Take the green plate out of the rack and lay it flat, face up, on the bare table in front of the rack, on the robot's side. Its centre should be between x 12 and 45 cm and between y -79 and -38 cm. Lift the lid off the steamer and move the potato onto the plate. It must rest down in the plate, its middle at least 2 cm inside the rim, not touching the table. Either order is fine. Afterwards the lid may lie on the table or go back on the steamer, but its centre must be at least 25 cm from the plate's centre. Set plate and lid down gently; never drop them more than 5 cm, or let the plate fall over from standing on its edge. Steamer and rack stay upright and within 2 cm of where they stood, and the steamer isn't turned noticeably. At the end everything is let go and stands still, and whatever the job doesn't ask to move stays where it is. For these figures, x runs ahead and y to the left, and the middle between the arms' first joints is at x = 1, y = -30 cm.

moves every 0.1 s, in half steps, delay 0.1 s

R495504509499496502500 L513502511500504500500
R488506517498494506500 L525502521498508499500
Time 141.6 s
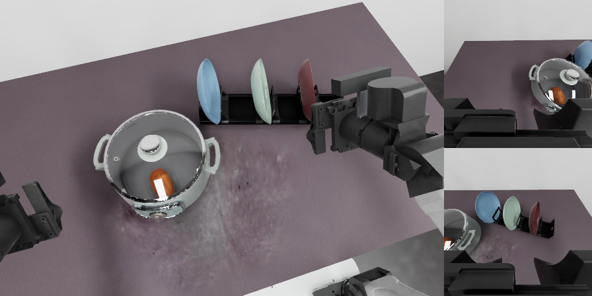C565 R555635322477567570595501530073 L412634277480569570596500527073

R477514530495488509500 L548504539498514499500
R469522544492482512500 L562508554496518499500
R466532552490480511500 L565520559492516499500
R461538555489476513500 L562528561490514499500
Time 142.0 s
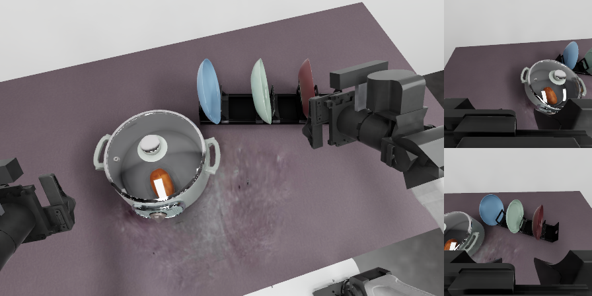C565 R552635326471566569594505534073 L421632283487567573598500517073

R457534555491474516500 L560528560489512501500
R455530559492472516500 L562524561491514501500
R464524545494478513500 L544520546493508502500
R465526543494478513500 L544522546493508502500
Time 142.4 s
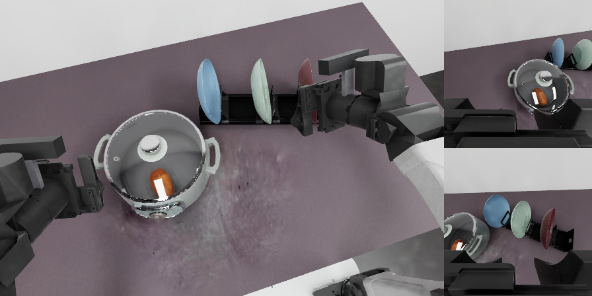C565 R547639334460567563589514543073 L432633292496569572600500506073

R464528545491476514500 L547522549491510501500
R461532555491474516500 L560524560491514501500
R470534545492478512500 L548528545489510501500
R472536535492480512500 L545534536487510500500
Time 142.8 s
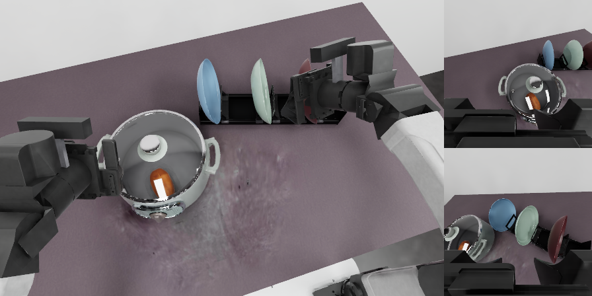C565 R542641342449565557584521551073 L441633300502569572600500498073

R474530527492482510500 L540532532489508501500
R475526532492484510500 L542530533487510500500
R479526531493486508500 L540534526487510502500
R486530525494486506500 L534538520485508501500
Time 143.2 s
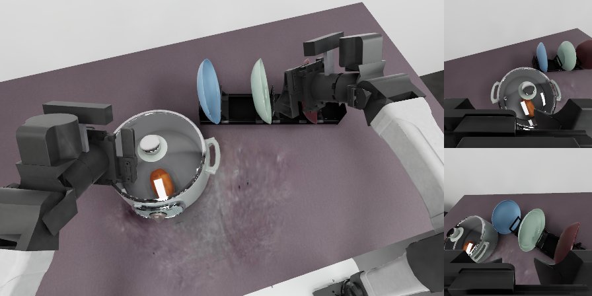C565 R538643346442563552578526556073 L447632306506568573600500492073

R490530518492488506500 L527540509483506501500
R493530515492490504500 L523540506483506501500
R493528515492492504500 L521542501482506503500
R494532513493492502500 L521544499482506503500
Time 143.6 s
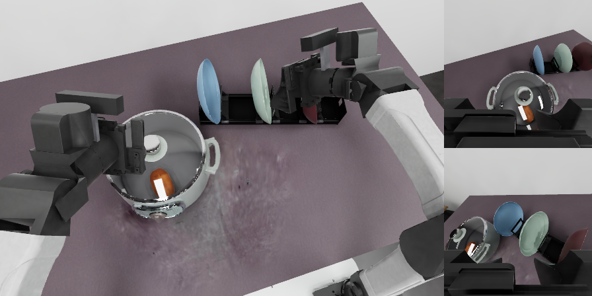C565 R536643349438561549575529559073 L450632310508567573599500490073

R496532513491494501500 L521546499480506502500
R496534513491494501500 L521548499480506502500
R496532511491494501500 L516548495480506502500
R500532506491496501500 L514548490480504504500
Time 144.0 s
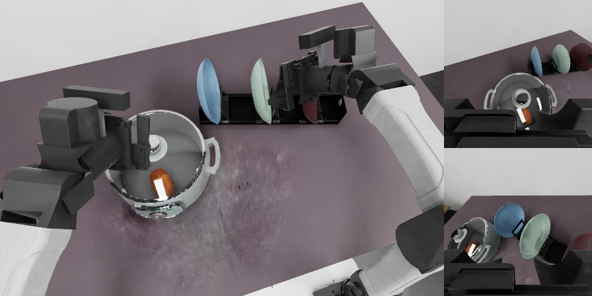C565 R535643350436560548573530561073 L453632312509567573599500488073

R503532503492496499500 L510546489480504502500
R503532503492496499500 L508544488480504502500
R503532503492498499500 L506544487480504502500
R503532503492498499500 L506546487480504502500
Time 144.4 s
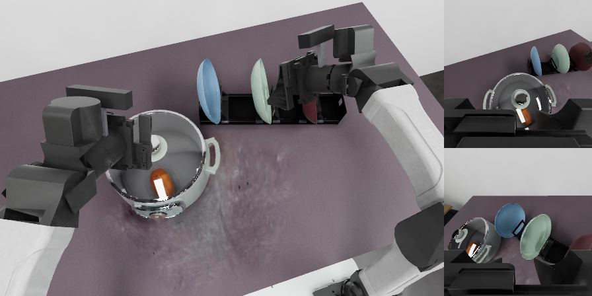C565 R534644351435560547573531562073 L453632313509568573599500488073

R503528503492498499500 L506542487482504503500
R502520501494498498500 L506530489487504502500
R501510498 L505514491494502500500
R499500496 L503502497
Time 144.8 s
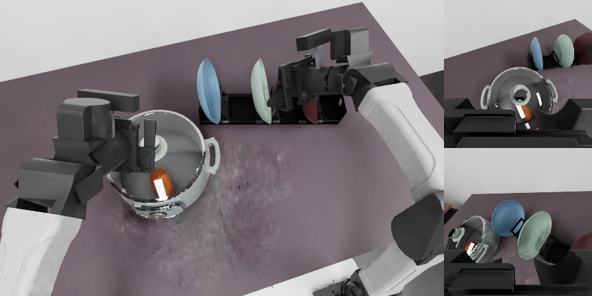C565 R535648352435561545572532561073 L454638311509574567599500487073

R500498494
R500498494
R500498494
R499498496
R501496498
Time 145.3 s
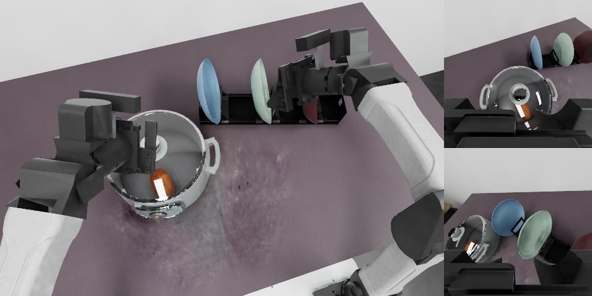C565 R535648351435562544572532561073 L454638311509574566599500486073

R501496498
hold
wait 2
R494504504500500500492 L501506509
R489510509500500500492 L505514516
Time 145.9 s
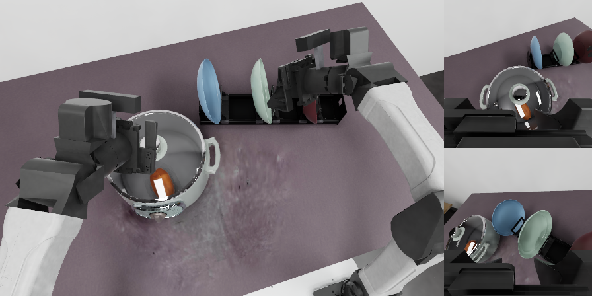C565 R535648351435562544572532561071 L454638311509574566599500486073

R477524518500502500477 L508532532
R470534528500502500482 L512546546502502501500
R464540532502502501490 L513554551
R463538534502504501496 L511558550
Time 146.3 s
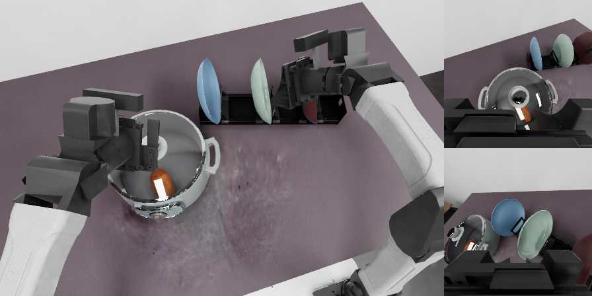C565 R533650352435562543572533561042 L455640314510573567599500486073

R470530532504506499486 L509548543
R475524532504506499500 L506538538
R477524530504506499500 L505530535
R480524529503506499500 L505528531
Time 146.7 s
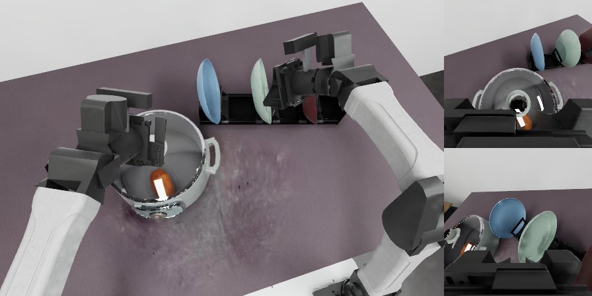C565 R530653354434562542571533562034 L456646318510574566599500485073

R480520527503506499500 L505530529
R481516525503506499500 L505530529
R481514525504506499500 L505530529
R481514525504506499500 L504528527
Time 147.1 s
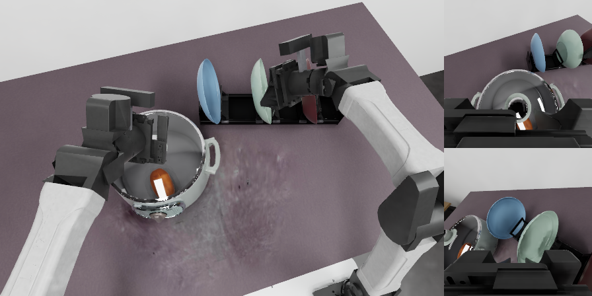C565 R528656355435563542571533562033 L457648320510574566599500485073

R484514524504506499500 L503522524
R487514521502506501500 L502516520
R487512519502506501500 L503512518
R489510520503506499500 L501512517
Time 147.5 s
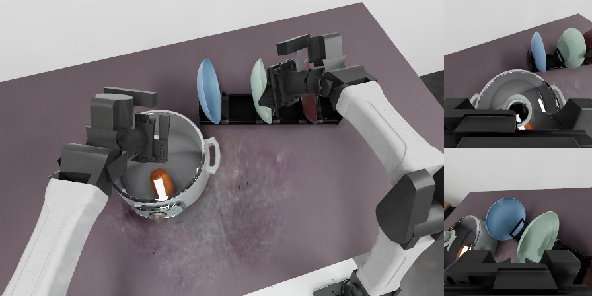C565 R527656356435563542572533562033 L457650321510574566599500485073

R490508518504506499500 L501512515
R490508518 L501512515
R489508513 L500512513
R493510508 L499508508
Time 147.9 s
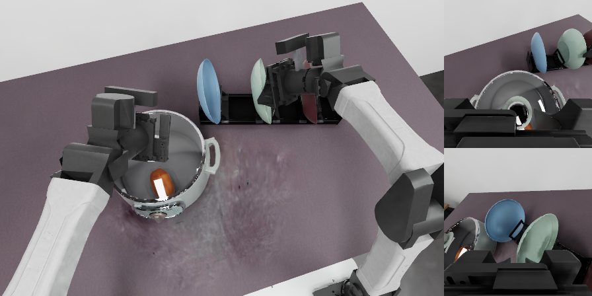C565 R526656358435562545572532561033 L457650323510574567599500485073

R499510504 L499504504
R502506501
R503504497
R503504497
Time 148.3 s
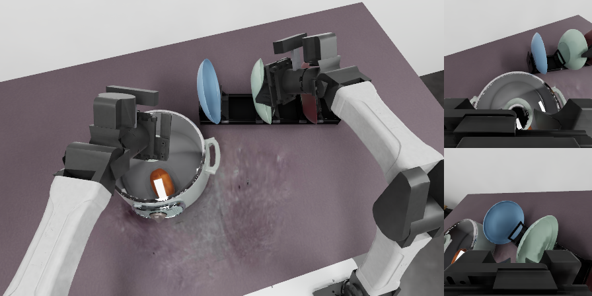C565 R526657359436561546573531560033 L457651324510573567599500485073

R502506494
R502504494
R502504494
R504506495
R502504494
R502504494
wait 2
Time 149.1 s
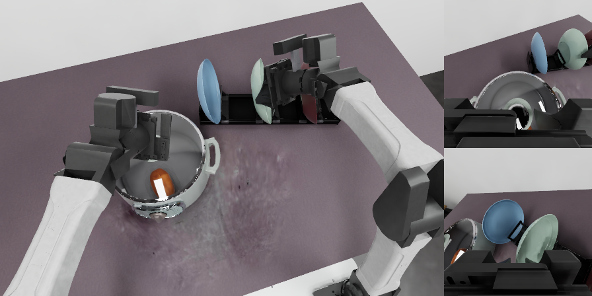C565 R526658358436562546573532560033 L457651323510573567599500485073

hold
R500496500
R502496501
hold
R500496500
R500496500500498500466 L500500500500500500460
R500496500500498500466 L500500500500500500460
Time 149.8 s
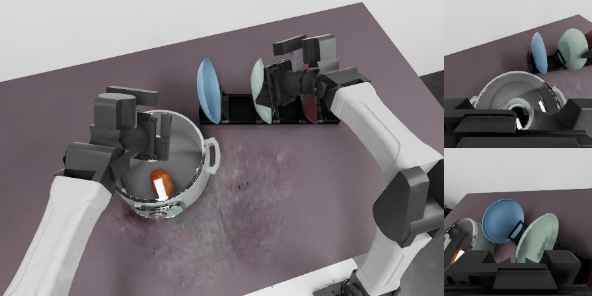C565 R526658358436562545573532560026 L457651323510574567599500485066

R500496500500498500481 L500500500500500500460
R505498504 L500500500500500500460
R505498504 L500500500500500500460
R503498503 L500500500500500500460
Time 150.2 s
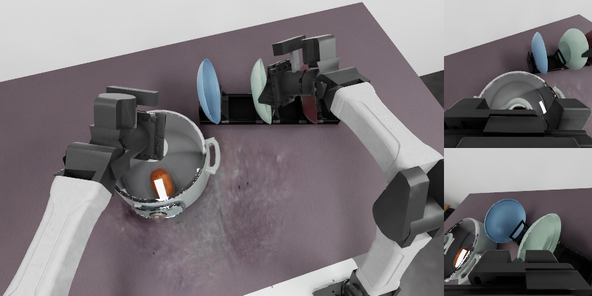C565 R525658358435562544572533561003 L457651324510573567599500485045

R502490501 L500494500
R498482499 L500490500
R494462494 L500478500
R490444491 L500466500
R481422487 L500450500
